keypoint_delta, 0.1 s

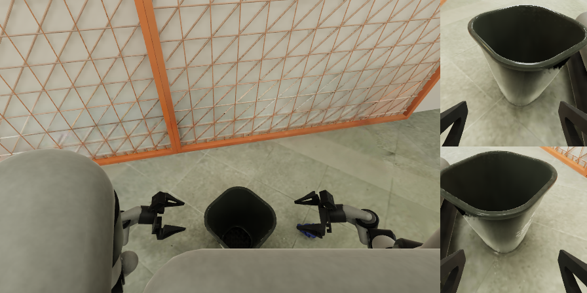R 260 694 331, -92 36 14, 16 0 99, 89. L -137 697 329, 92 36 13, 15 -2 -99, 89. Base. Camera 934, -1 73 68, 100 1 0

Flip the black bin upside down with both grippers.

R495517500498491496493491497 L505517501501490496505491497 B500500500
